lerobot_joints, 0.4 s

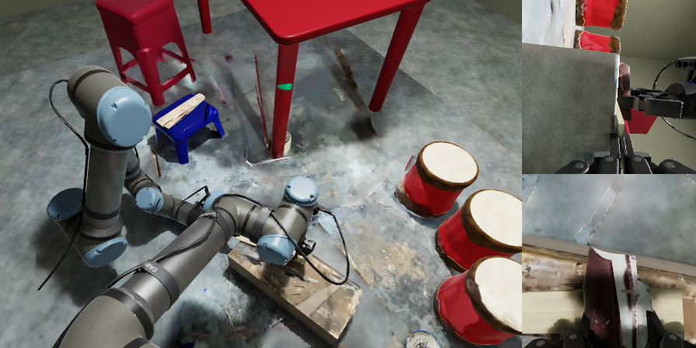R joints -56 -104 -104 -65 91 0, 517 -110 129, -2 -2 -100, 57 -82 0, 51. L joints -73 -120 -153 -62 -19 -302, 415 27 97, 57 -81 16, 1 19 98, 5. Camera 260 -400 1034, 29 51 -81, 87 -49 0
{"right_j1.pos": -55.7, "right_j2.pos": -103.9, "right_j3.pos": -103.7, "right_j4.pos": -65.5, "right_j5.pos": 90.9, "right_j6.pos": -0.4, "right_grip.pos": 58, "left_j1.pos": -73.4, "left_j2.pos": -119.5, "left_j3.pos": -152.6, "left_j4.pos": -61.5, "left_j5.pos": -18.7, "left_j6.pos": -301.9, "left_grip.pos": 6}

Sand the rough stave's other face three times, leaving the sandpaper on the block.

{"right_j1.pos": -53.2, "right_j2.pos": -103.6, "right_j3.pos": -104.4, "right_j4.pos": -65.1, "right_j5.pos": 90.9, "right_j6.pos": 1.4, "right_grip.pos": 13, "left_j1.pos": -73.4, "left_j2.pos": -119.6, "left_j3.pos": -152.5, "left_j4.pos": -61.5, "left_j5.pos": -18.7, "left_j6.pos": -301.9, "left_grip.pos": 0}
